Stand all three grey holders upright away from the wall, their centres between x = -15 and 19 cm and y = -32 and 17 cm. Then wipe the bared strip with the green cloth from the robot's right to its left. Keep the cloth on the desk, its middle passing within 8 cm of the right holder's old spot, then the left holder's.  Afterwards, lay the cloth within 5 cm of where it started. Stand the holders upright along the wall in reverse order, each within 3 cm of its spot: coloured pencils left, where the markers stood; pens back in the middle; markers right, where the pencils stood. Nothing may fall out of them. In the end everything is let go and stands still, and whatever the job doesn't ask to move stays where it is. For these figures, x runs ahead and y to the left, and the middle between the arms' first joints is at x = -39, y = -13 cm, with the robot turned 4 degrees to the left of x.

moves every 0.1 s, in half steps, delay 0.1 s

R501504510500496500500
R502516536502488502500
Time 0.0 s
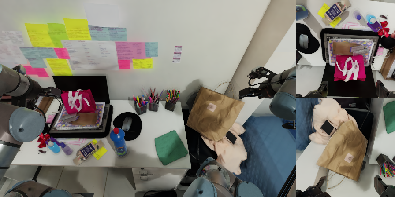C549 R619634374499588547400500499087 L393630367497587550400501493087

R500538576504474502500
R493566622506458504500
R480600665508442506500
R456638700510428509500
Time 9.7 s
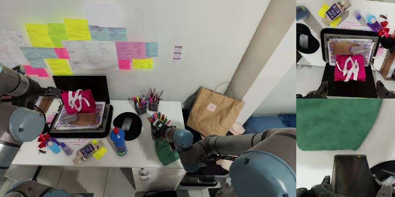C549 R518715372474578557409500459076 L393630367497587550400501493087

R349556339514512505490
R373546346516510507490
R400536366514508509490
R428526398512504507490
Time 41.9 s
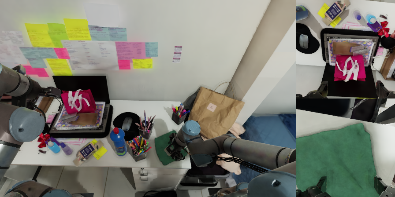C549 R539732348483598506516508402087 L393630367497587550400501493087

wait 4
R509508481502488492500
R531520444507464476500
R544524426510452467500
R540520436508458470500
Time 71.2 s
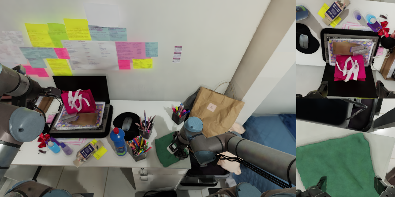C549 R544726347487599504516506402087 L393630367497587550400501493087

R549500695518604569500
R571486692520604571500
R589476684520600571500
R603466664520592567500
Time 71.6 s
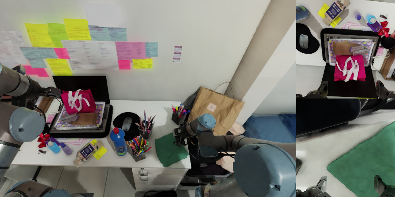C549 R548727373464590524466511407087 L393630367497587550400501493087

R608460643520582561500
R605458614519568555500
R591462587517554545500
R571470560514540533500
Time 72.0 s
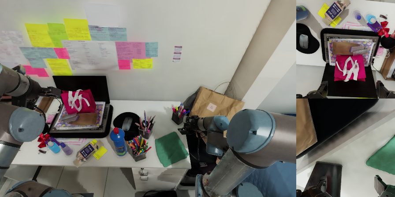C549 R560722392454576546433505426087 L393630367497587550400501493087

R546480537509526521500
R527490520505514512500
R514496509502508506500
R506500502
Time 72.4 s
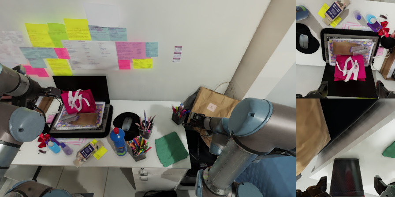C549 R567719397453569555424501435087 L393630367497587550400501493087

hold
hold
hold
hold
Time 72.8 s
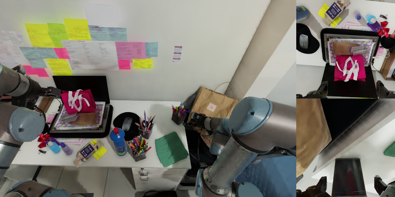C549 R568719398453568556423500436087 L393630367497587550400501493087

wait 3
R493506514
R476522541
R454540565500502500500
R448546571
R457540558
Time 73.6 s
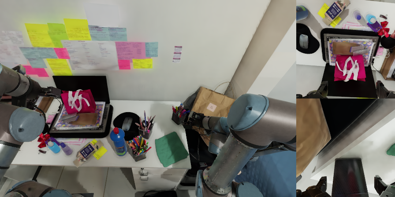C549 R566722401453568556423500436087 L393630367497587550400501493087

R470528538
R483516521
R491508512
R496502506
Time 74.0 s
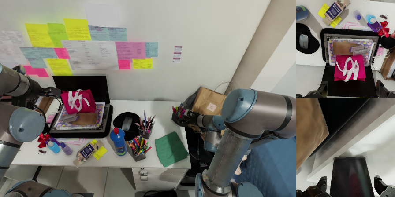C549 R561726407454568556422500437087 L393630367497587550400501493087

hold
hold
hold
hold
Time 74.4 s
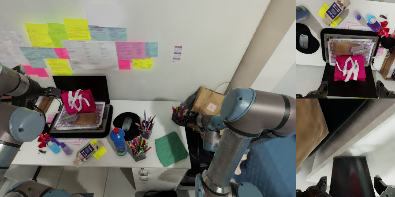C549 R561726407454568557422500437087 L393630367497587550400501493087

hold
R500500498500500500460
R500500498500500500460
R500500498500500500460
hold
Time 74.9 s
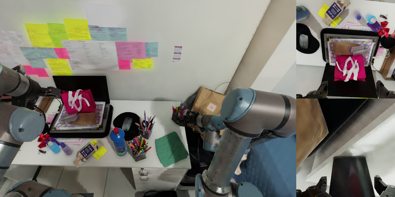C549 R561726407454568557422500437082 L393630367497587550400501493087

R500488500500500500460
R500476500500500500460
R500464502500500500460
R500456502
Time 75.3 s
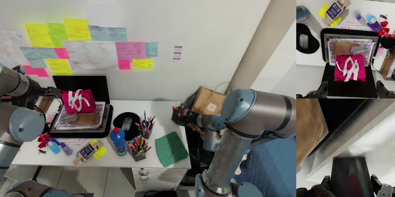C549 R561725407454568556422500437077 L393630367497587550400501493087

R500452502
R500450502
R500454502
R500466502
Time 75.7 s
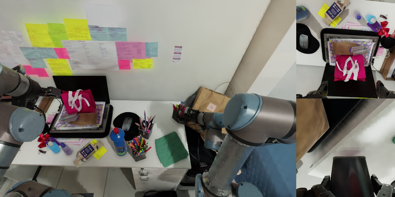C549 R561719407454568556422500437077 L393630367497587550400501493087

R500476502
R500486502
R500492502
R500496502
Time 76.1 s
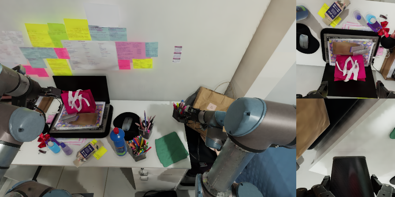C549 R561716407454568556422500437077 L393630367497587550400501493087

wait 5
R500504508500502500490
R498512526498510498490
R495522554494520496490
R487534583492532494490
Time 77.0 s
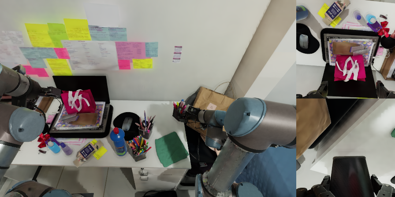C549 R561716408455569557422500438077 L393630367497587550400501493087

R476540609492542494490
R463544626496550496490
R450542633502554498490
R440538627506556502490
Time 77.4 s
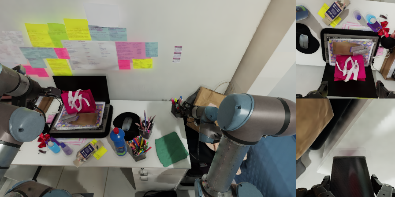C549 R559720420466572561413501451077 L393630367497587550400501493087

R440532609508550504490
R449524581508540506490
R463516552506526504490
R476510529504516502490
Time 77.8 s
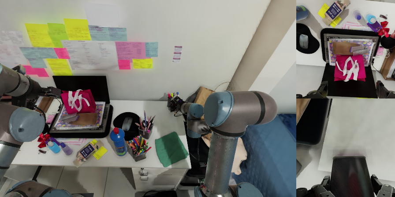C549 R552724434479570569405501470077 L393630367497587550400501493087

R487506513502508502490
R494504506
R498504502
hold
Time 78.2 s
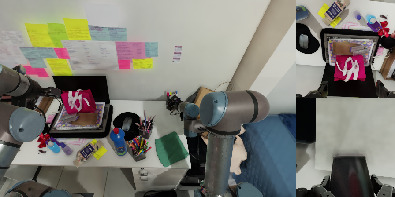C549 R550725436482568571403500475077 L393630367497587550400501493087

hold
hold
hold
R500502500500500500514
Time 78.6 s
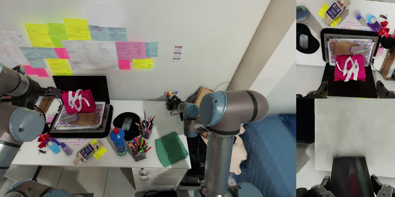C549 R550725437482568571403500475077 L393630367497587550400501493087

R500504500500500500510
R500504500500500500510
R500504500500500500510
R500502500500500500510
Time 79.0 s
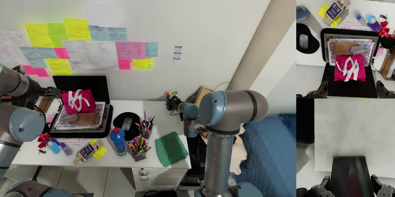C549 R550726437482568571403500475082 L393630367497587550400501493087

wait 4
R501500486496496498500
R504500460488492495500
R505500446484488495500
R507498452486490495500
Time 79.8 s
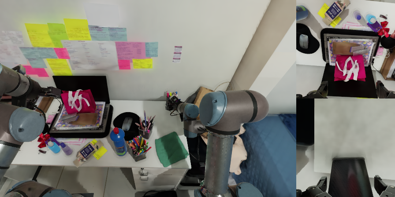C549 R550726435481570569403500474087 L393630367497587550400501493087

R506498464490494497500
R503498478496496498500
R503498488
R502498494
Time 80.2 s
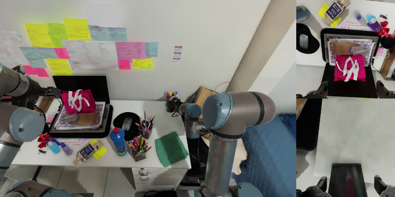C549 R550726430480573565404500471087 L393630367497587550400501493087

hold
hold
hold
hold
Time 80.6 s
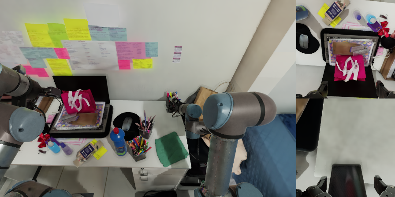C549 R551726429480573565405500470087 L393630367497587550400501493087

R490498491498496500500
R462496462496480498500
R425492417494458498500
R384486363492434496500
R353480313492412496500
R335474272496398498500
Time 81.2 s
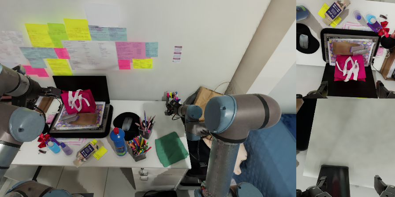C549 R543725421472575560410501457087 L393630367497587550400501493087

R369478312496418500500
R373476300500418502500
R385474301502422506500
R397474306504426506500
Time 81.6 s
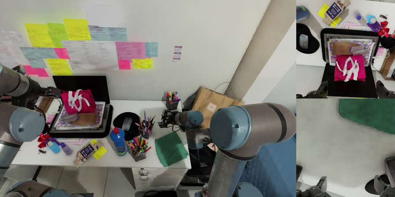C549 R526722397452576545432501427087 L393630367497587550400501493087

R417478337504438508500
R445486385502458506500
R466492430502474504500
R482496463500486502500
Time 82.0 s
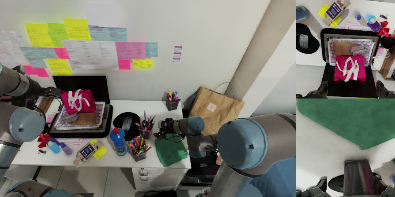C549 R516719377440574532454500411087 L393630367497587550400501493087

R491500481500494500500
R495500490
R496502494
R498502496
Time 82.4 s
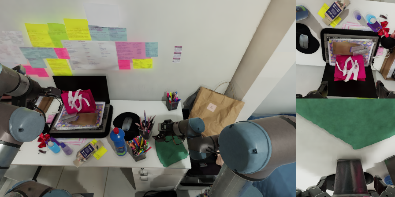C549 R514718374438573529457500410087 L393630367497587550400501493087

hold
hold
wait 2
R479512515
R436536536500496500500
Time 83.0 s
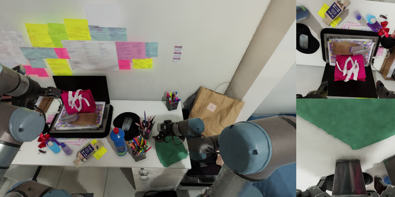C549 R514719374439573529457500410087 L393630367497587550400501493087

R413550545
R424546540
R444534527
R467520516
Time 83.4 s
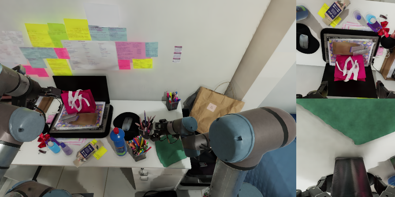C549 R506723378438574528458500409087 L393630367497587550400501493087

R483510509
R492506506
R496502504
hold
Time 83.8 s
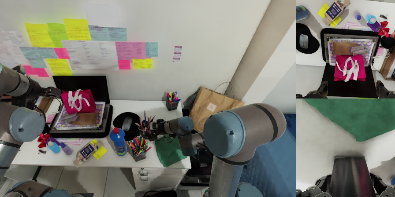C549 R503725379438573528459500409087 L393630367497587550400501493087

hold
hold
hold
hold
R500500498500498500460
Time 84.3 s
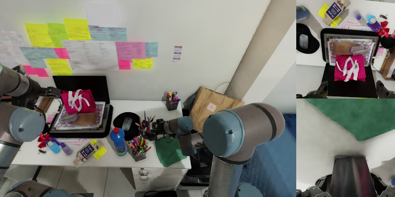C549 R503725380438573528459500409087 L393630367497587550400501493087

R500500498500498500460
R500500498500498500460
hold
R502488500500500500460
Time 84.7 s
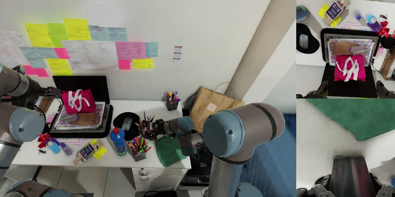C549 R503725379438573528460500409077 L393630367497587550400501493087

R502476500500500500460
R500470500500500500460
R500474500
R500482502
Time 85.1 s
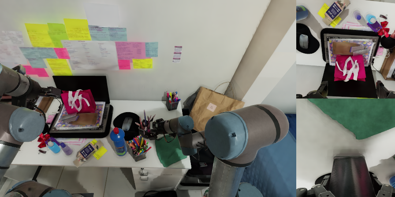C549 R503723379438574527460500408077 L393630367497587550400501493087

R500488502
R500494502
R500496502
R498496502
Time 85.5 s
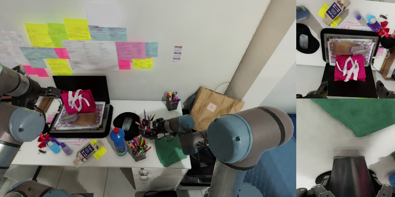C549 R503722379438574527460500408077 L393630367497587550400501493087

hold
hold
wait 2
R502500506500506500490
R505498522498518498490
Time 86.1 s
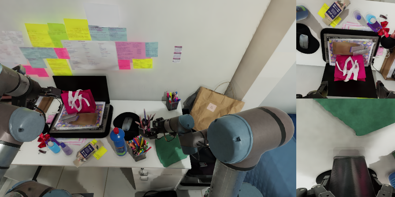C549 R503721379438573528460500409077 L393630367497587550400501493087

R508494543498536496490
R512488563498552496490
R516480575500564500490
R516474577502566502490
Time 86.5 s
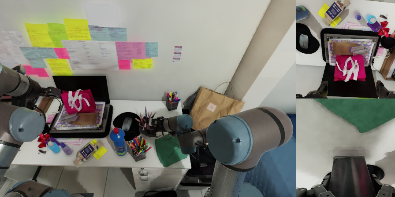C549 R504720384443574535448500414077 L393630367497587550400501493087

R512474565502556504490
R509482545502538504490
R504488526502524502490
R503496514500512502490
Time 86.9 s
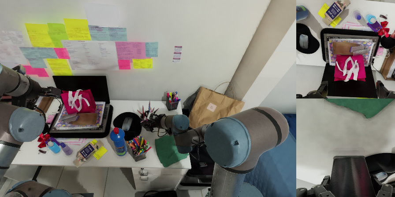C549 R505717391451574547431500428077 L393630367497587550400501493087

R502500506
hold
hold
hold
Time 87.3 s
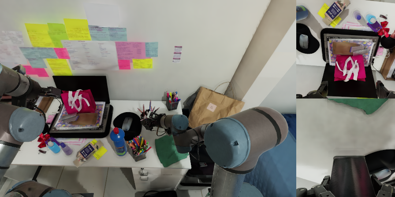C549 R506717393453573549427500431077 L393630367497587550400501493087

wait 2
R502502502500502498490
R504506508496510498490
R505512518492522496490
R506520528488536495490
R510524537486552495490
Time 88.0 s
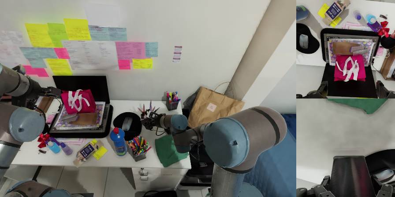C549 R506718394456574550424499435077 L393630367497587550400501493087

R514524543486564493490
R515522547488574493490
R517514549490582493490
R515506547496586494490
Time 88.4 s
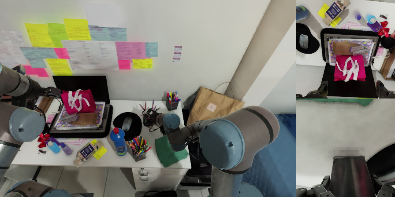C549 R508721399471578555411498455077 L393630367497587550400501493087

R513496545502586496490
R510486539510582497490
R506476532514576499490
R504472526518566499490
